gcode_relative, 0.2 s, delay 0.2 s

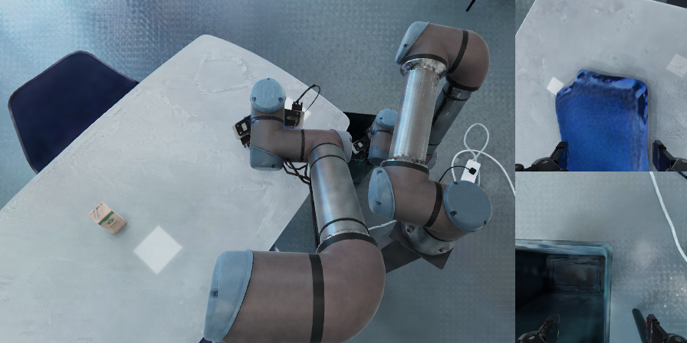R 271 -650 350, 4 -6 -100, -51 86 -7, 87. L 525 -273 800, 12 -24 -96, -43 86 -27, 88. Camera 236 194 1740, 24 -33 -91, -81 -58 0

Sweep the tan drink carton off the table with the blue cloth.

T1 G91 G1 X-0.8 Y-0.5 Z-11.1
T2 G91 G1 X0.0 Y-0.2 Z-4.7
